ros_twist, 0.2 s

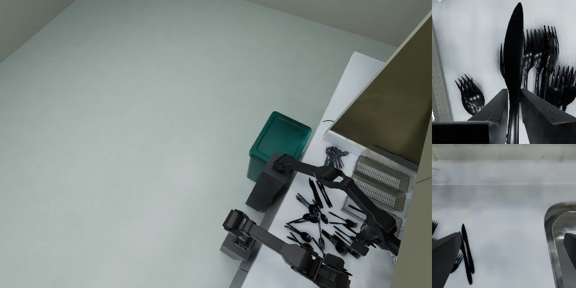R 353 -229 282, 78 -1 -63, -1 -100 0, 85. L 459 60 110, 23 3 -97, -15 -99 -7, 8. Camera -63 -363 1263, -23 37 -90, 85 52 0

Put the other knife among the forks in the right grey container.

right_twist: {linear: {x: 0.000, y: 0.000, z: 0.000}, angular: {x: 0.00, y: 0.00, z: 0.00}}
right_gripper: {position: 0.085}
left_twist: {linear: {x: 0.040, y: 0.264, z: 0.011}, angular: {x: 0.18, y: 0.01, z: 0.46}}
left_gripper: {position: 0.005}
